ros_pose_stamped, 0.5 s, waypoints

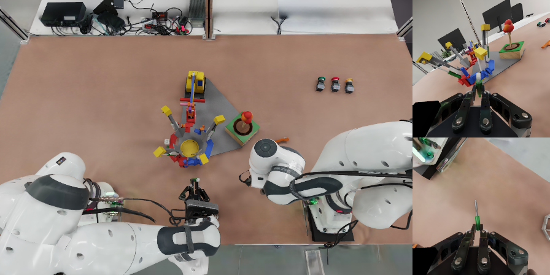R 74 -202 62, -14 -11 -98, -61 79 0, 12. L 51 75 117, 92 5 -40, -12 -91 -39, 14. Camera -83 20 1058, 34 0 -94, 0 -100 0
right_pose: {position: {x: 0.0739, y: -0.2019, z: 0.0615}, orientation: {x: 0.323, y: -0.942, z: 0.029, w: 0.083}}
right_gripper: {position: 0.0119}
left_pose: {position: {x: 0.0510, y: 0.0754, z: 0.1172}, orientation: {x: -0.821, y: 0.158, z: -0.532, w: 0.135}}
left_gripper: {position: 0.0138}

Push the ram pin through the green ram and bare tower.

right_pose: {position: {x: 0.0716, y: -0.2033, z: 0.0592}, orientation: {x: 0.325, y: -0.942, z: 0.027, w: 0.084}}
right_gripper: {position: 0.0000}
left_gripper: {position: 0.0000}
